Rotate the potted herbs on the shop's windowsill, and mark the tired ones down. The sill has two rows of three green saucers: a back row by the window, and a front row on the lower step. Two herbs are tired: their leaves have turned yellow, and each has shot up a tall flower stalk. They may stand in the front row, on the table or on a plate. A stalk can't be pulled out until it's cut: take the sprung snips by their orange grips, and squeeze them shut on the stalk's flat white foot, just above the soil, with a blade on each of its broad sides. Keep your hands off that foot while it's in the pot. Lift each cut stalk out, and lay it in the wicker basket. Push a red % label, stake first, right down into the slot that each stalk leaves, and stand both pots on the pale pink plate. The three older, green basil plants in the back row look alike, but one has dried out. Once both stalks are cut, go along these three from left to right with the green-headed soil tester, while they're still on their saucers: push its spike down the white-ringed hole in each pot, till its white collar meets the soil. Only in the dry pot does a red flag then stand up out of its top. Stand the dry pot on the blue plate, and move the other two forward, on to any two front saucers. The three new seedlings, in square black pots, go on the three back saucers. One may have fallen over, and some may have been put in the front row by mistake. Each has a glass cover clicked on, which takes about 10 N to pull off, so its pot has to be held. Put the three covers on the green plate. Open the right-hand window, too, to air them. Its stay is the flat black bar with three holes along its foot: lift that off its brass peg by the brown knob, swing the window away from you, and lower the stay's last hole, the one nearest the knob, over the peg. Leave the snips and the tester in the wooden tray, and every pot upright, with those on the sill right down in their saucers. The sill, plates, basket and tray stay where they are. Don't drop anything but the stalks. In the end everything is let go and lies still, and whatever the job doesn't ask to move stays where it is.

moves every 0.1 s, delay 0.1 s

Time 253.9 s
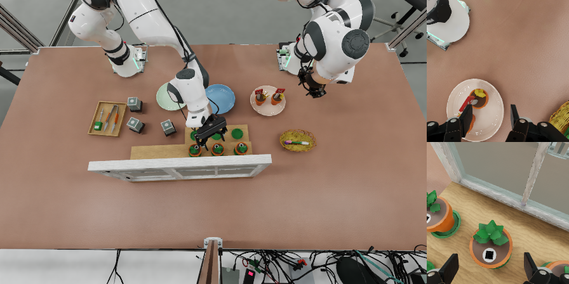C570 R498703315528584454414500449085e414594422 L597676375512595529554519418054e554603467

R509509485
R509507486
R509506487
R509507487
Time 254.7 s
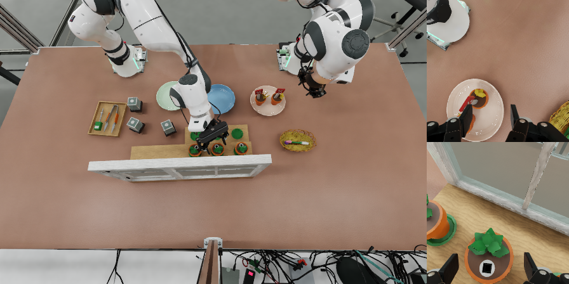C570 R500707312528584453414500449085e417599419 L597676375512595529554519418054e554603467

R501497501
R499496502
R498497503
R498498503
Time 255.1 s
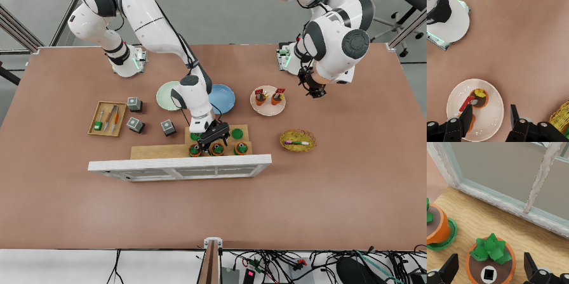C570 R501706311528583452414500449085e417600419 L597676375512595529554519418054e554603467

R498498503
R498498503
R498498503
R498498503
R497499503
R497499503
R497500503
R497501503
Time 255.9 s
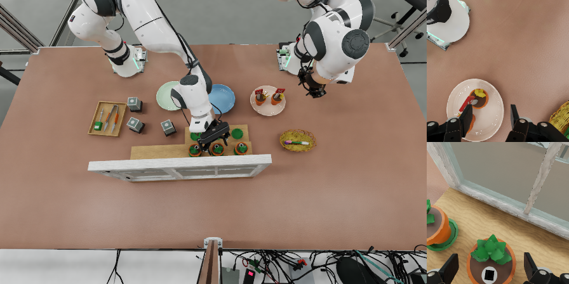C570 R501706311529583452414500449085e417599419 L597676375512595529554519418054e554603467

R497501503
R498501503
R499500502
hold
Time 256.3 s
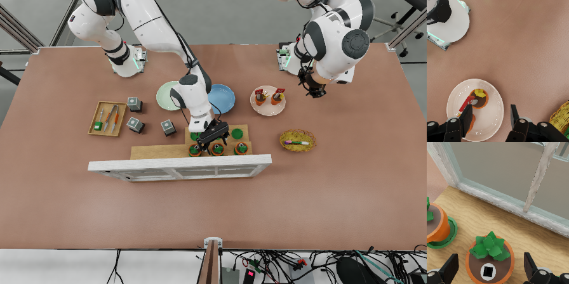C570 R500706311528583453414500449085e417599419 L597676375512595529554519418054e554603467

hold
hold
R501501500500499501461
R501501500500500501461
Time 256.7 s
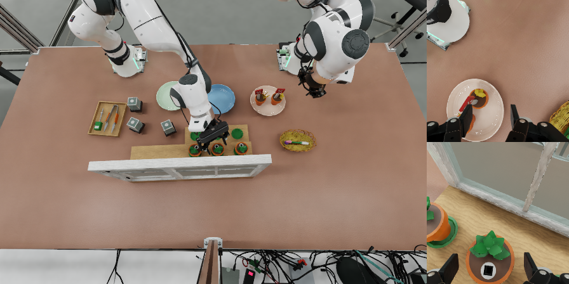C570 R500706312528583453414500449084e416599419 L597676375512595529554519418054e554603467

R501501500500500501463
R500501499500500501480
R500501499500500501486
R500501499500500501486
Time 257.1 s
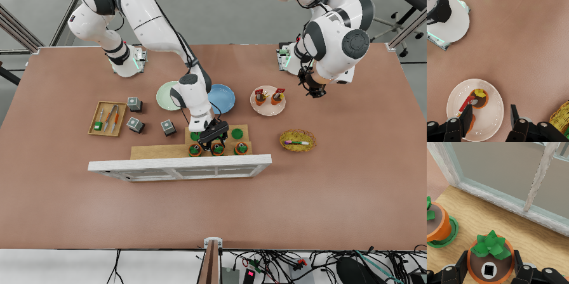C570 R500706312528584453414500449060e417599419 L597676375512595529554519418054e554603467

R500501499500500501486
hold
hold
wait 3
R500501498
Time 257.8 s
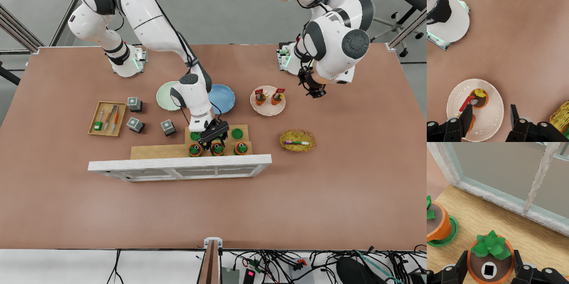C570 R500706312528584453414500449060e417599419 L597676375512595529554519418054e554603467

R500501498
R500501498
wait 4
R500492498
R500483498
R501478505499498499490
R502474513499497499490
R502474529500493499490
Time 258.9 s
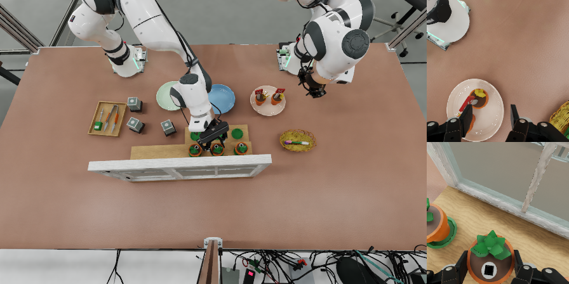C570 R500704311527584453414499449060e416598420 L597676375512595529554519418054e554603467

R500476543500491499490
R497478554500489500490
R495481549500491499490
R495482552500490498490
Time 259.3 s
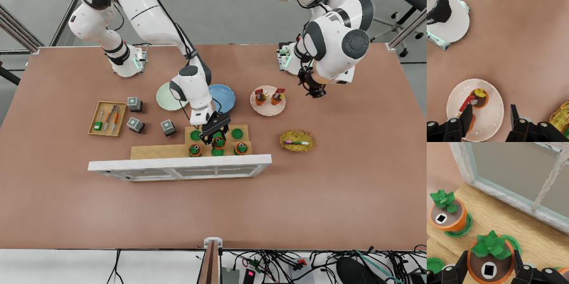C570 R502700319530584455418498443060e414593423 L597676375512595529554519418054e554603467

R495484553500489498490
R495485557500488498490
R495486548500490498490
R495486550499490498490
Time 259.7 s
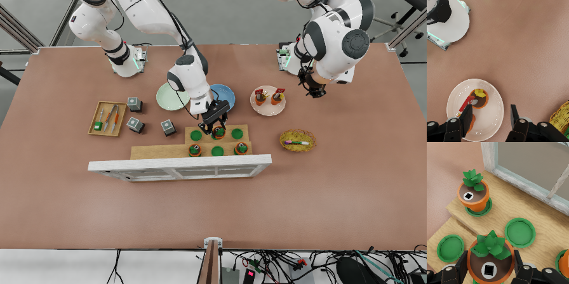C570 R502699332534585459423499436060e410587427 L597676375512595529554519418054e554603467

R495487551499489498490
R495489556499488497490
R496489548499490497490
R495490548499490497490
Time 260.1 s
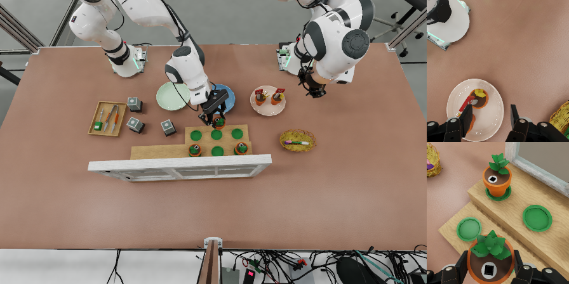C570 R502699345537585462430499429060e407583431 L597676375512595529554519418054e554603467

R495491549499490498490
R495493554499488498490
R496492546499490497490
R495495547499490497490
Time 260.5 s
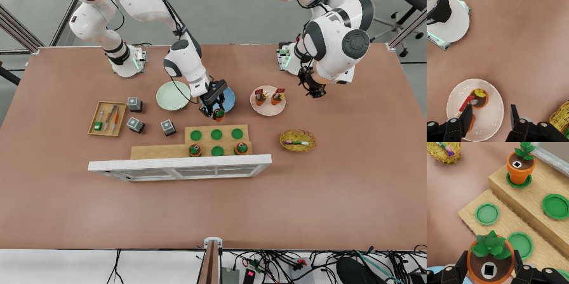C570 R502701357540585466436499423060e404580433 L597676375512595529554519418054e554603467

R495497547499489497490
R494499550498488497490
R494497541498490497490
R494499540499490497490
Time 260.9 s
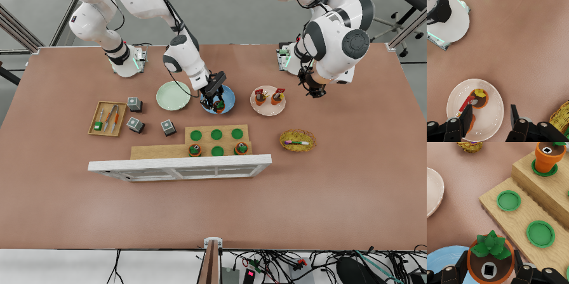C570 R502704370543585470444500417060e403579434 L597676375512595529554519418054e554603467

R494501541499490497490
R495504545499489497490
R495501537498491497490
R495505537498490497490
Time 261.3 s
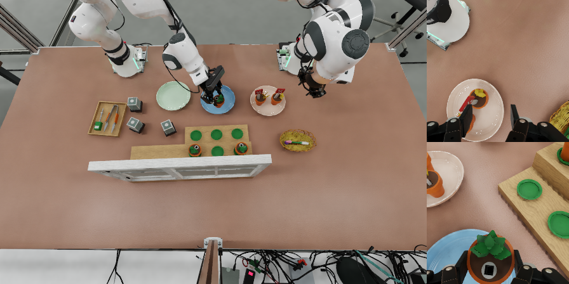C570 R502709381546585474451500413060e403579435 L597676375511595529554519418054e554603467

R496508535498490497490
R498511535499490497490
R499508526499492497490
R500509518499494497490
